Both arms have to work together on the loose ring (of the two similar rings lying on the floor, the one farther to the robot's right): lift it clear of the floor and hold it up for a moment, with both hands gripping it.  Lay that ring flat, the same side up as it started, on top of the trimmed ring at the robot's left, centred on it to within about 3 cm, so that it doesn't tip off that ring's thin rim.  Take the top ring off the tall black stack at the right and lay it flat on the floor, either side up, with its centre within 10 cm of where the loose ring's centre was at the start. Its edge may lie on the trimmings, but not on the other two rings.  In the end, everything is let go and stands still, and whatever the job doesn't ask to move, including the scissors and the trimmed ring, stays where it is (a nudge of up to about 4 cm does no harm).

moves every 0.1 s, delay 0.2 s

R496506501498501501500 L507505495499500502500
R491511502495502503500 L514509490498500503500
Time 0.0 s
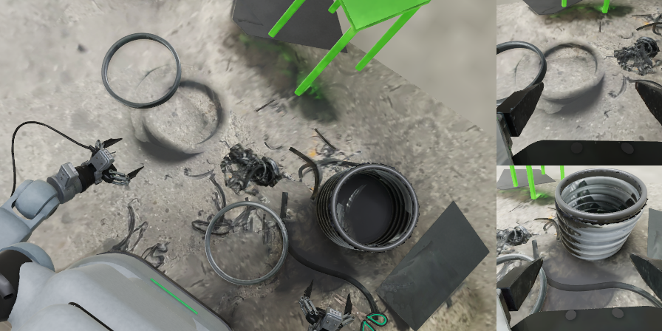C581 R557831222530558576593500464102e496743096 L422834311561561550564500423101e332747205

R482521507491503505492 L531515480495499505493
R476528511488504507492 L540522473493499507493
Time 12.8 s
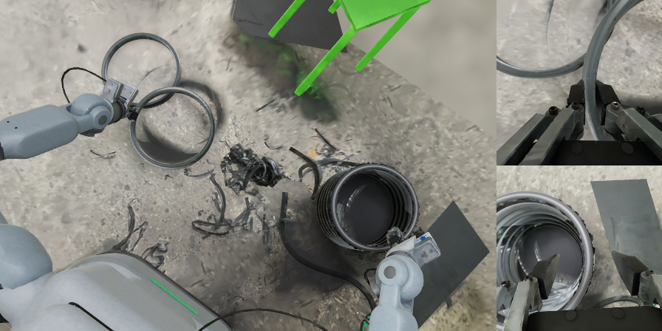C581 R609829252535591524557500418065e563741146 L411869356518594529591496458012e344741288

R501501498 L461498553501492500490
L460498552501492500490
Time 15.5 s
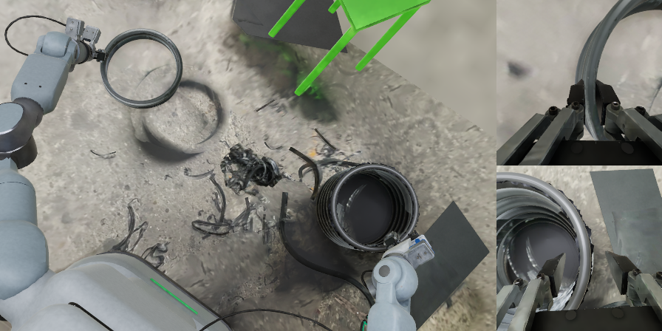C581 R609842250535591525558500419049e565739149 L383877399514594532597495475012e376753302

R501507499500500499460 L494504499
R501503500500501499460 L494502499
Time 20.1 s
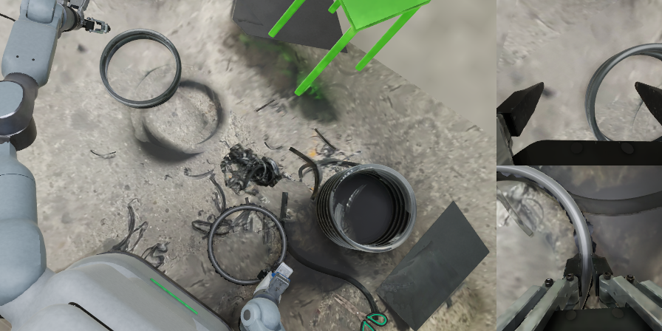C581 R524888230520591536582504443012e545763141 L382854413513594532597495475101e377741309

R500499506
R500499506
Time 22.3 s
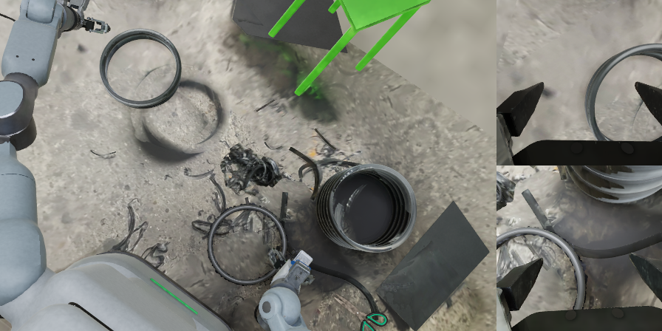C581 R535863240521591536582504443101e553752138 L382854413513594532597495475101e377741309

R499497504
R500498503
R500499502
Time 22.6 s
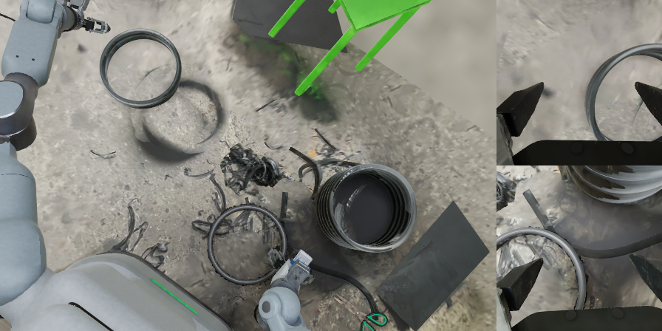C581 R535863240521591536582504443101e553752138 L382854413513594532597495475101e377741309

hold
hold
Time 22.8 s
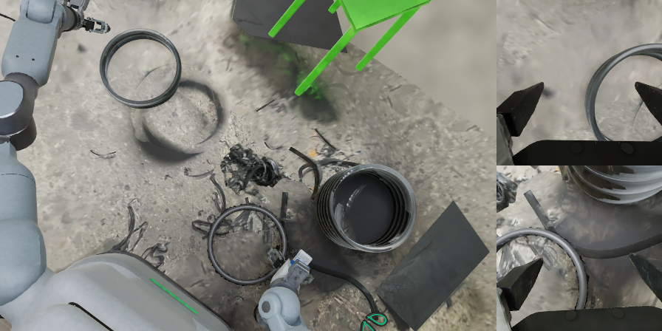C581 R535863240521591537582504443101e553752138 L382854413513594532597495475101e377741309

hold
hold
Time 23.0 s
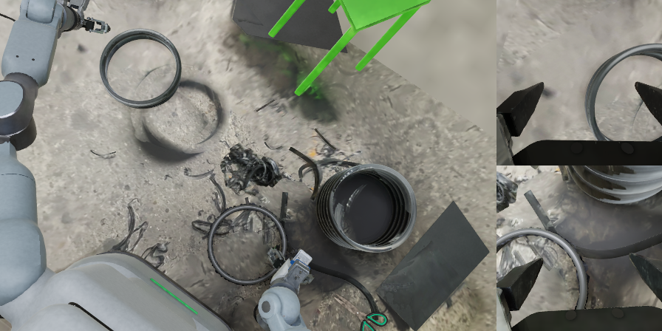C581 R535863240521591537582504443101e553752138 L382854413513594532597495475101e377741309

hold
hold
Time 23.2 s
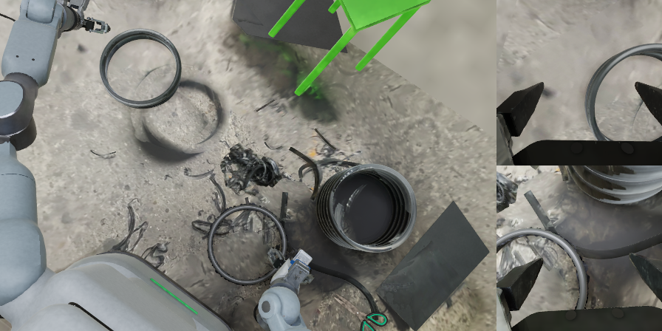C581 R535863241521591537582504443101e553752138 L382854413513594532597495475101e377741309

hold
hold
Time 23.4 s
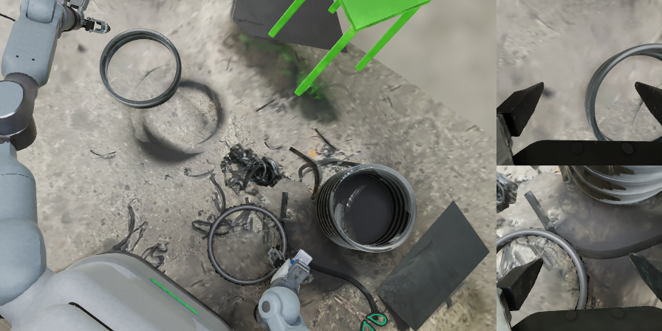C581 R535863241521591537582504443101e553752138 L382854413513594532597495475101e377741309

hold
hold
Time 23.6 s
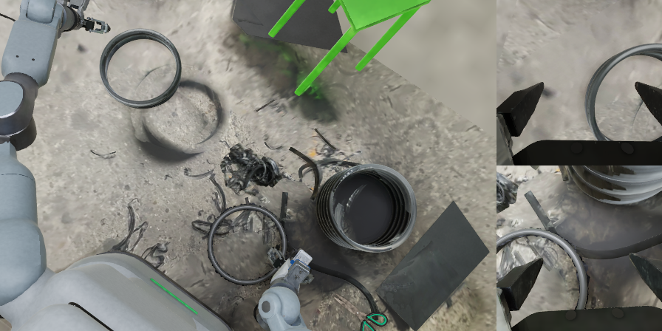C581 R535863241521591537582504443101e553752138 L382854413513594532597495475101e377741309

hold
hold
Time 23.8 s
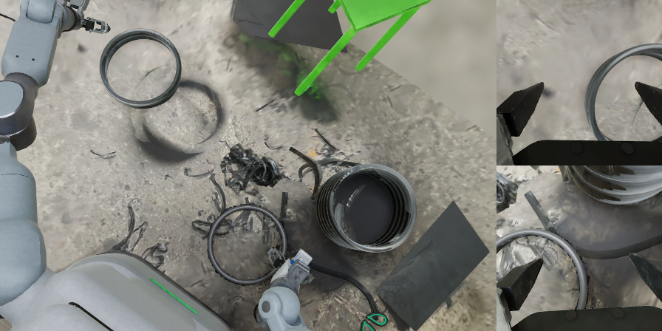C581 R535863241521591537582504443101e553752138 L382854413513594532597495475101e377741309

done
